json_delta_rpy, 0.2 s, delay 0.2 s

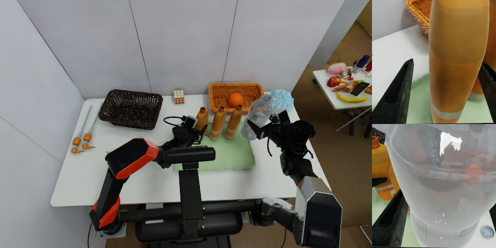R 297 -288 242, 88 45 -16, 46 -89 0, 73. L 362 -71 126, 81 -56 -17, -57 -82 0, 65. Camera -131 -7 863, 56 0 -83, -4 -100 -2

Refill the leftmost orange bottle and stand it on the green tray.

{"right": {"position": {"x": -11.2, "y": 49.1, "z": -17.0}, "rotation": {"roll": -0.2, "pitch": -0.3, "yaw": 5.0}, "grip": 0.35}, "left": {"position": {"x": -35.5, "y": 34.3, "z": 13.5}, "rotation": {"roll": 0.0, "pitch": 0.2, "yaw": 1.2}, "grip": 0.70}}
